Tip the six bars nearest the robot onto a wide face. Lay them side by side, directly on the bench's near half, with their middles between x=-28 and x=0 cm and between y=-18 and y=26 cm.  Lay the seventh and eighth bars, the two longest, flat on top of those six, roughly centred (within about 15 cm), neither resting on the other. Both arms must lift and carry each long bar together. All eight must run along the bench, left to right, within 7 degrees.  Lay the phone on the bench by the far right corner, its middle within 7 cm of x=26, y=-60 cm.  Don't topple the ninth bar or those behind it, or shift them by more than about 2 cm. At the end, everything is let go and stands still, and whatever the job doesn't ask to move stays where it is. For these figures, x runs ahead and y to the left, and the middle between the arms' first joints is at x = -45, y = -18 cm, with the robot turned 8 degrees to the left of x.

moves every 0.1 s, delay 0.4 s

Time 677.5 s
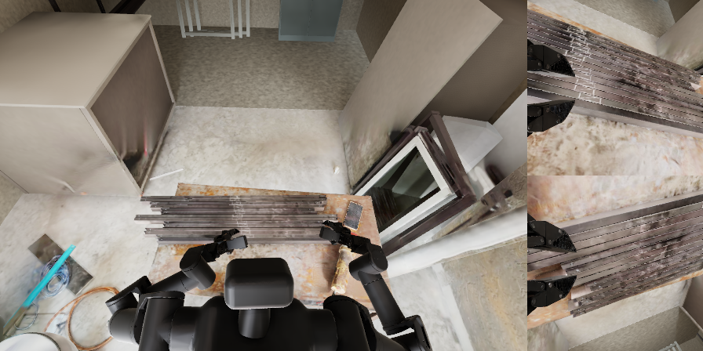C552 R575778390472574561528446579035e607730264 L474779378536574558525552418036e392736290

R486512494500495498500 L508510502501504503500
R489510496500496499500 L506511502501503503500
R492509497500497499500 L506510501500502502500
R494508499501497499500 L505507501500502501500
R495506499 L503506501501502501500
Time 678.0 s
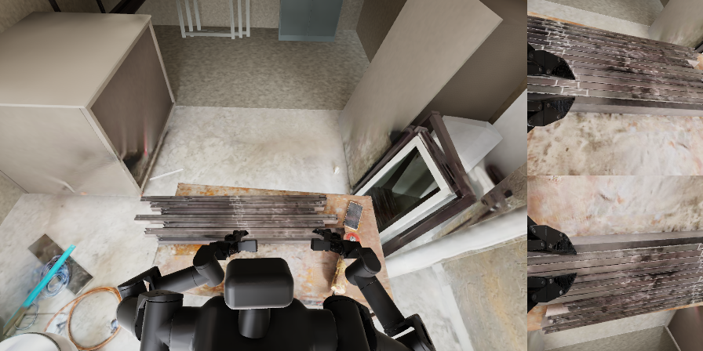C552 R564786384467577555507444582028e609729264 L483786380535576555508556417027e396736300

R496505499500498499500 L503505502
R496504499 L503505501500501501500
R497504500 L503504501500502501500
R497504500500499499500 L503504501
R497504500501498499500 L502504500500501501500
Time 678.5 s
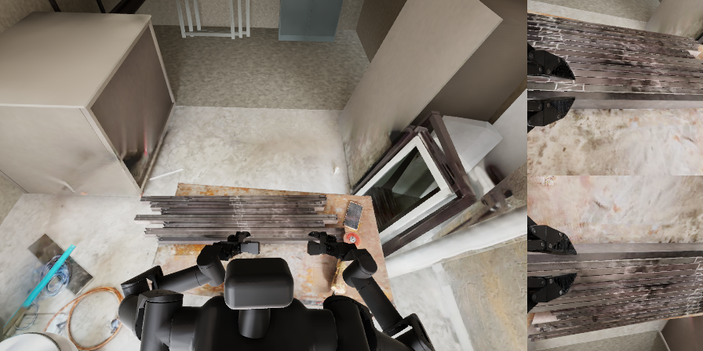C552 R560790382466577554502443582028e608729264 L485790381534577554503557418027e398737301

R498502500 L502502500
hold
hold
hold
hold
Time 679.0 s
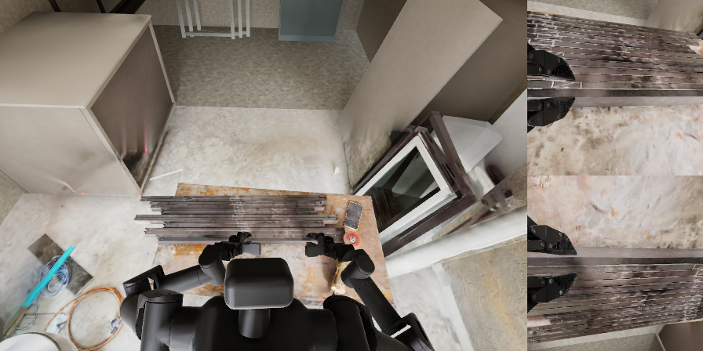C552 R558792382465577554499443582028e608730265 L486792381534577553501557418027e399737302

R503504498 L502505499
R506509496 L505509498
R505512497 L504512497
R503511499 L502513497
R500511499 L500513497
R499511500 L500513497
R499510498 L500511496
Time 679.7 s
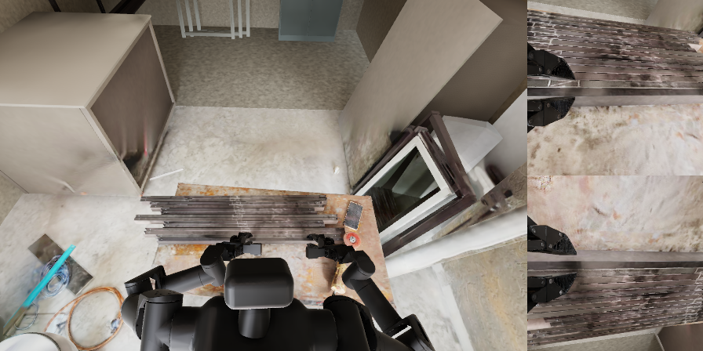C552 R559794381465577554499442582028e608729264 L487794381534577554500557418027e400738302

R499508496 L499510495
R497505496 L497507495
R495505494 L494508494
R490505494 L489508494
R485505495 L485507494
